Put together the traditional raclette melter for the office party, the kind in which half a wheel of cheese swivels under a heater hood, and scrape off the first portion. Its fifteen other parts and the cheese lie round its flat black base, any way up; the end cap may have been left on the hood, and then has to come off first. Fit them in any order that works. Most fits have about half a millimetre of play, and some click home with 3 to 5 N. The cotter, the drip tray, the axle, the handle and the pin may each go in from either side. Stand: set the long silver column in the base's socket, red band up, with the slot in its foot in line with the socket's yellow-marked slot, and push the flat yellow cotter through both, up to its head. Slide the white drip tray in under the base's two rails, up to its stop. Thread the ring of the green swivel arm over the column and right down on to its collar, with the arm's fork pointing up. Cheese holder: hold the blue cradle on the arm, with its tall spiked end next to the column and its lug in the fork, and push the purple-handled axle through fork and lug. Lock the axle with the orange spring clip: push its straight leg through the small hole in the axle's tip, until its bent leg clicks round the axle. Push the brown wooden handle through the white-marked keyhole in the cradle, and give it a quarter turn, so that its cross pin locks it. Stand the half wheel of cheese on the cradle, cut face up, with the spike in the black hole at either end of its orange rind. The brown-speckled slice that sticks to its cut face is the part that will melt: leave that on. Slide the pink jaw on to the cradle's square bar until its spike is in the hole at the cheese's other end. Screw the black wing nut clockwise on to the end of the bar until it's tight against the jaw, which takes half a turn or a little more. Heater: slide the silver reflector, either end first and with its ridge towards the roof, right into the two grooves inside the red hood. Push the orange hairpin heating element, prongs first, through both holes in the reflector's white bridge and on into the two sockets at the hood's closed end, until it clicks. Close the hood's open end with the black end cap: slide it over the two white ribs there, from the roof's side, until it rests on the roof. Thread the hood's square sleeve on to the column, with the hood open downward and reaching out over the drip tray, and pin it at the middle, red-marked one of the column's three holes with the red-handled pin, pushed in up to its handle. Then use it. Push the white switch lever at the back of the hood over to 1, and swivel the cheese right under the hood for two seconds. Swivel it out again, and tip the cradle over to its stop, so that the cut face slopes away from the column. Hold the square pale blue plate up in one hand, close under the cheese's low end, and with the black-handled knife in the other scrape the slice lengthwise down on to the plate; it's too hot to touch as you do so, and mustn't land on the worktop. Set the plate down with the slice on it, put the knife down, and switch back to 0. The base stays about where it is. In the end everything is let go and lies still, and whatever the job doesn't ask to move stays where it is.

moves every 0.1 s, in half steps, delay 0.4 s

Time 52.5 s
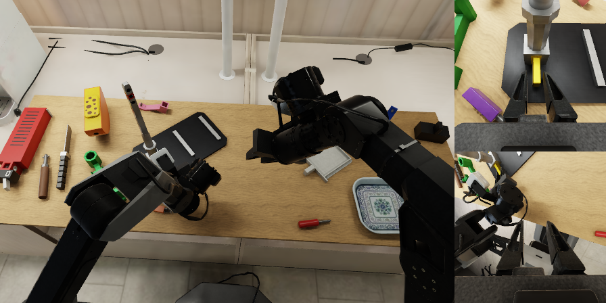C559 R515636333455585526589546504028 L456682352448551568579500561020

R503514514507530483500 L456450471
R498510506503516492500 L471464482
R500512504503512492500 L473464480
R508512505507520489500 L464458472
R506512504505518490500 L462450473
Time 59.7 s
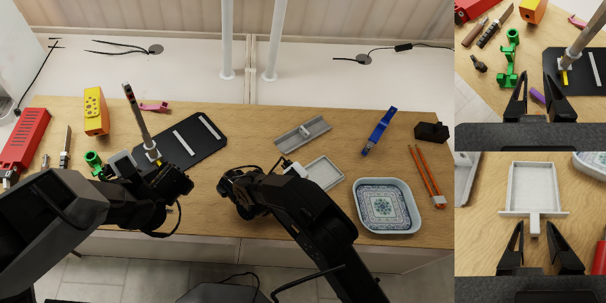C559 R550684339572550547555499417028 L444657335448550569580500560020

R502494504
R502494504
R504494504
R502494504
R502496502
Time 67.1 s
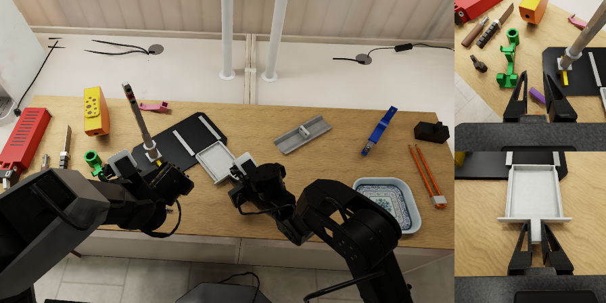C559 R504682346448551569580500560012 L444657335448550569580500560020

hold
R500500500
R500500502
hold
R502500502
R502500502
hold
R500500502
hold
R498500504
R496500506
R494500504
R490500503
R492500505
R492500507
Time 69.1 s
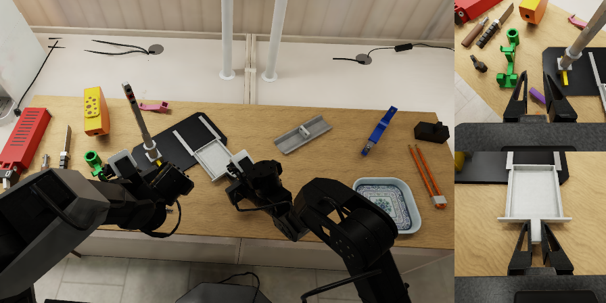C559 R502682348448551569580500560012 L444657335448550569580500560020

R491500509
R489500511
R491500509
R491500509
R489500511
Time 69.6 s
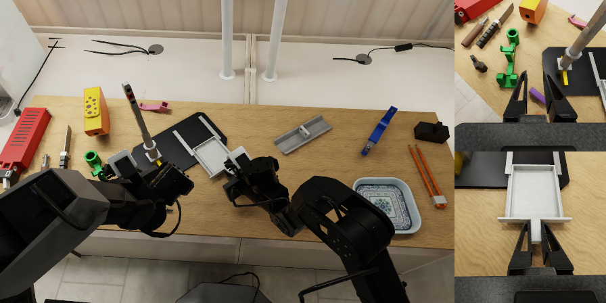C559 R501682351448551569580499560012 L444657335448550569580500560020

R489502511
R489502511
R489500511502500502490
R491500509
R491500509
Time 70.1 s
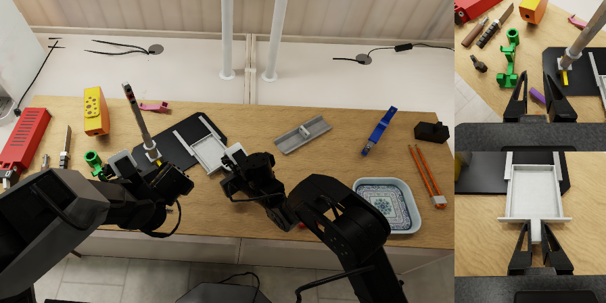C559 R499682354448551569580500560012 L444657335448550569580500560020

R489500511
R489498511
R489500511
R489498511
R491498509
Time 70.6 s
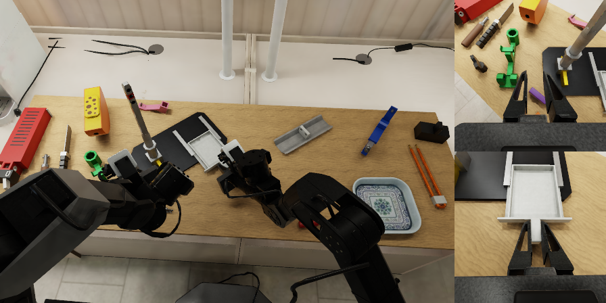C559 R497682356448550569580500560012 L444657335448550569580500560020

R491498509
R489498511
R489500511
R489500511
R489498511
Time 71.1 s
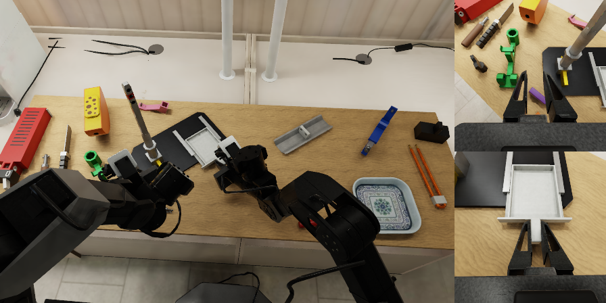C559 R495682359448550569580500560012 L444657335448550569580500560020

R491498509
R491500509
R489500511
R489500511
R489500511
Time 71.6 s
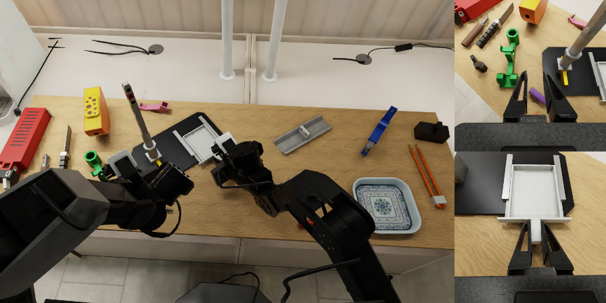C559 R493682361448550569580500560012 L444657335448550569580500560020

R489500511
R491498509
R491498509
R489500511
R489500511
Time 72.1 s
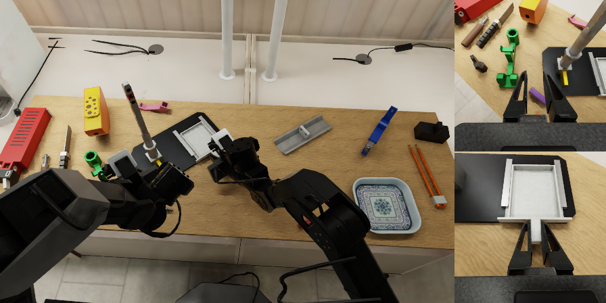C559 R491682364448550569580499560012 L444657335448550569580500560020

R491500509
R492500505
R494498504
R494500504
R494500506
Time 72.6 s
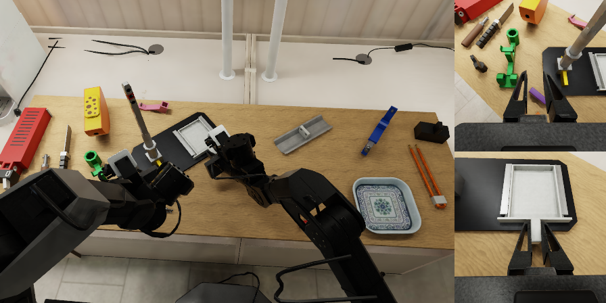C559 R489682367448550569580499560012 L444657335448550569580500560020

R492500507
R494500504
R500500500
R500500500
hold
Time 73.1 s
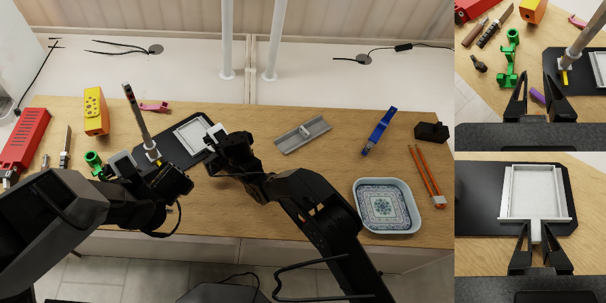C559 R488682368448550569580500560012 L444657335448550569580500560020

hold
R500500500500500500514 L497474516494506494515
R500500500500500500512 L494450530487510489515
R500500500500500500508 L492448529497504488508
L488446527493508490500
L482448527481518491500
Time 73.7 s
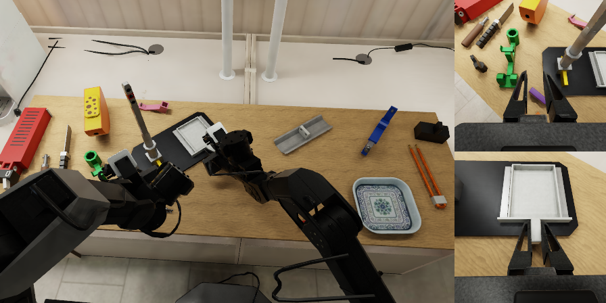C559 R488682368448551569580500560014 L444658336450553568582504558027

L480446527491512491500
R511492485 L478446524493516492500
R524482472 L479452517483526493500
R530474464 L469450518485526493500
R528464466 L471450518488528495500
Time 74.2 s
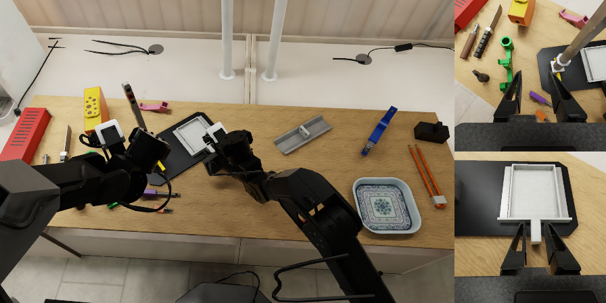C559 R488682368448551569580500560022 L441646342461564566587502549035

R517474479 L473466510486528499500
R505488492 L472472508488530499500
R500494500 L474484504490530499500
L472486504490530499500
L474498502488532499500
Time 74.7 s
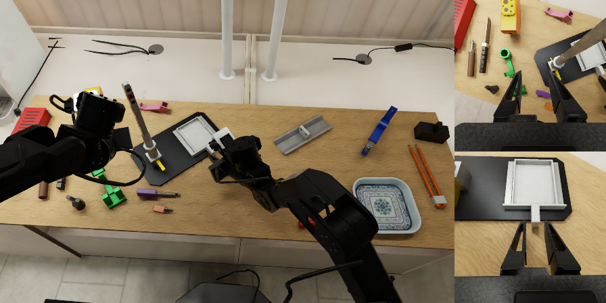C559 R493678361448551569580500560022 L436636346483576563598505521035

L474504502490530497500
L474514500490530497500
L474518498490532497500
L474524496490532497500
L473530492492532495500
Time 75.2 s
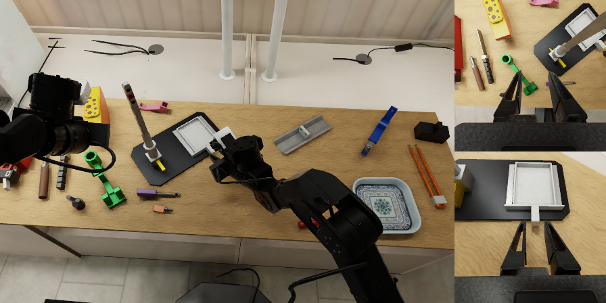C559 R493677361448550569580500560022 L432635346503582557599504488035

L473536490493532492500
L469540490493530492500
L467548488495530490500
L467550486497530488500
L463556483501530486500
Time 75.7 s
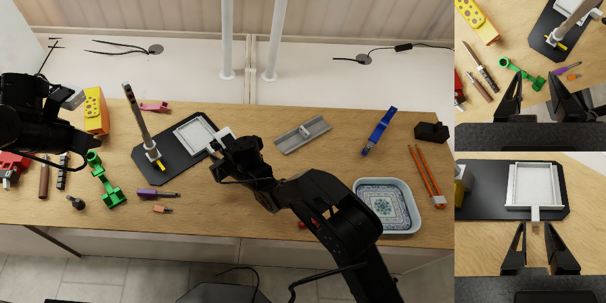C559 R493677361448550569580500560022 L427640344524585547590499456035

L463560483505530484500
L461566481509524485500
L463566481513520487500
L475546484507512491500
L485542491506506496500
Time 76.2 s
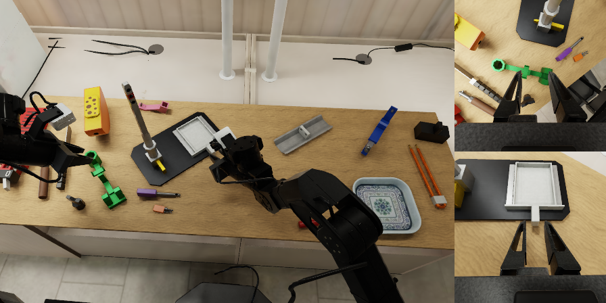C559 R493677361448550569580500560022 L420652341546581537571492430035

L492540499512508497500
L494540496512508497500
L494532496506504498500
L502522502
L506518506502500500500
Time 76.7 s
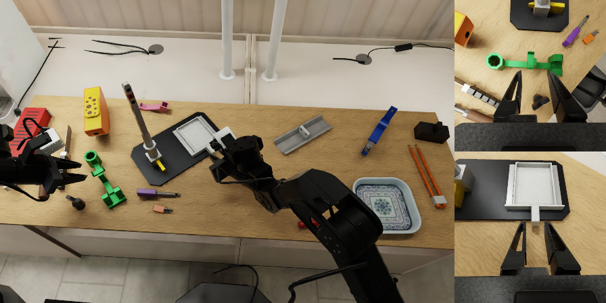C559 R493677361448550569580500560022 L415663338556574538561495421035

L508516505
L510514503502502500500
L510512505
L510512505
L510514505
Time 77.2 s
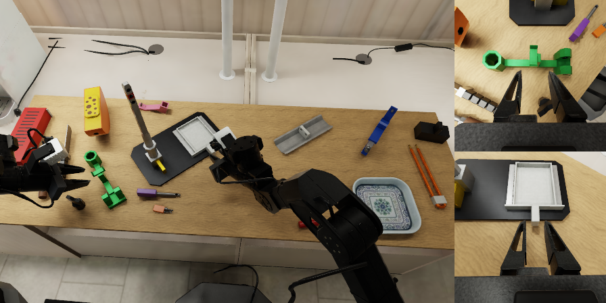C559 R493677361448550569580500560022 L414670339557571540559498419035

L506510502
L502504500
hold
hold
L511512509
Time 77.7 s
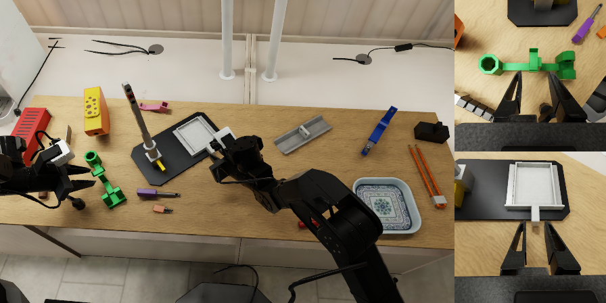C559 R493677361448550569580500560022 L416673340557571541558499419035

L517522515502502500500
L521526513
L517522509
L515516507
L510512505
L510512505
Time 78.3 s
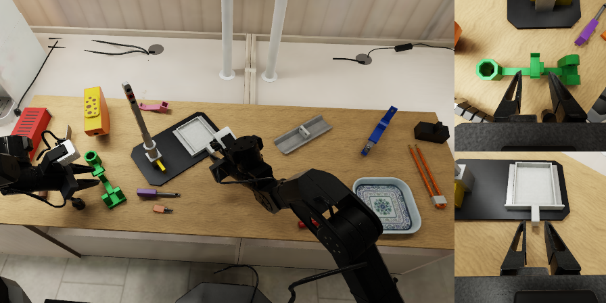C559 R493677361448550569580500560022 L418676342558571541558500418035

L508512505
L510512505
L508512503
L506508502
L502504500
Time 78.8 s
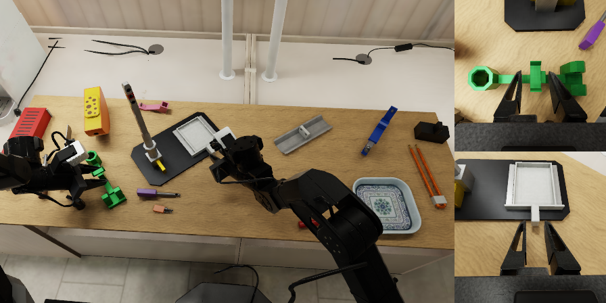C559 R493677361448550569580500560022 L421679344558570541557500418035

hold
hold
L500500500500500500473
L500500500500500500473
L500500500500500500486
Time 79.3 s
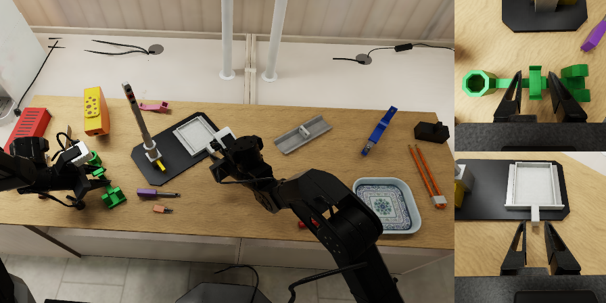C559 R493677361448550569580500560022 L422680345558570541557500418035

L500500502500500500492
L500500500500500500492
L500500500500500500492
hold
hold
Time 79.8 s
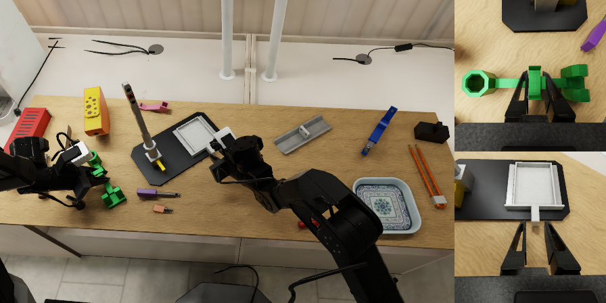C559 R493677361448550569580500560022 L422680345558570541557500418018

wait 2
L492472507500496502490
L485442515502494506490
L464424537511486511490
L448418558519482517490
L462418555517486515490
L485416547515494511490
L511406545515500507490
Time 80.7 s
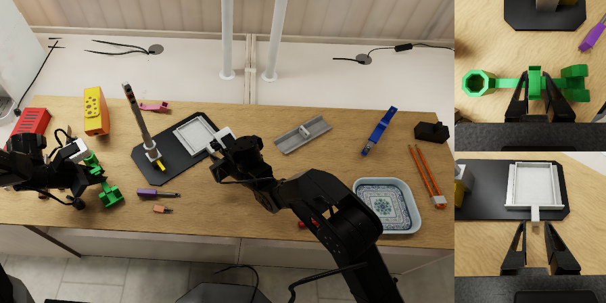C559 R493677361448550569580500560022 L419675346553574542561501421018

L527398546514502505490
L541386541514502503490
L547378537514502503490
L554374526514504503490
L558374520514504501490
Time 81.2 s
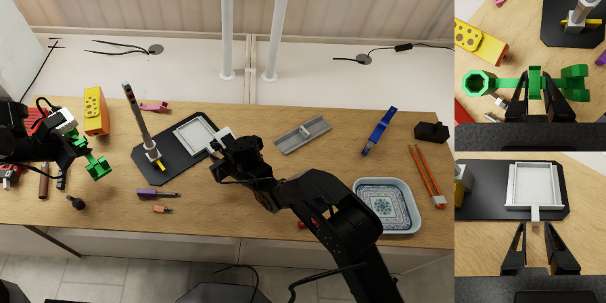C559 R493677361448550569580500560022 L415659356543575551567512426018

L559374508514504499490
L560374500514504499490
L557380488514504499490
L557386482514504497490
L556404476508504495490
